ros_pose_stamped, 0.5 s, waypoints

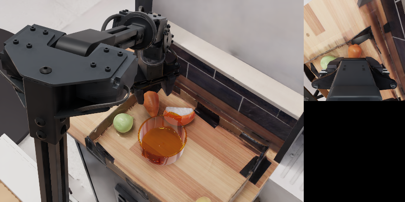R 298 125 56, -1 0 -100, 91 -42 -1, 44. Camera -5 -151 619, 42 38 -82, 68 -74 0
pose: {position: {x: 0.2976, y: 0.1246, z: 0.0557}, orientation: {x: -0.844, y: -0.536, z: 0.004, w: 0.003}}
gripper: {position: 0.0444}

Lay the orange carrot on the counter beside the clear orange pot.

pose: {position: {x: 0.3000, y: 0.1256, z: 0.0813}, orientation: {x: -0.844, y: -0.536, z: -0.009, w: 0.001}}
gripper: {position: 0.0457}
